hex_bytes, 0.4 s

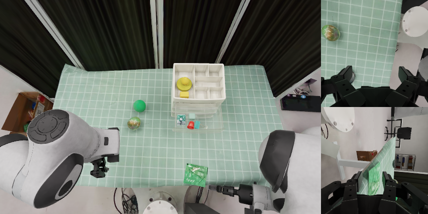R 217 850 -33, -93 31 17, -31 -95 6, 38. L -198 625 77, 2 100 -4, 9 -4 -99, 85. Camera 869, -1 92 38, 100 1 0

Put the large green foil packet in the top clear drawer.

8057FE8028008008008C97FA7FB8038077F8810015
